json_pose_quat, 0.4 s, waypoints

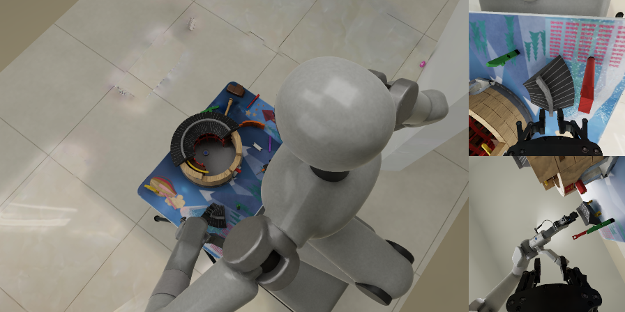R 145 -62 158, 44 90 1, -37 20 -91, 30. L 219 186 74, 14 -36 -92, -10 92 -37, 18. Camera 14 285 1431, 19 -23 -95, -78 -63 0
{"right": {"position": [0.145, -0.062, 0.158], "rotation": [0.710, -0.634, 0.305, -0.008], "gripper": 0.030}, "left": {"position": [0.219, 0.186, 0.074], "rotation": [0.059, -0.062, 0.979, -0.187], "gripper": 0.018}}

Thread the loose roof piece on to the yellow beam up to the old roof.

{"right": {"rotation": [0.710, -0.635, 0.305, -0.008]}, "left": {"position": [0.223, 0.179, 0.055], "rotation": [0.059, -0.063, 0.979, -0.184], "gripper": 0.017}}
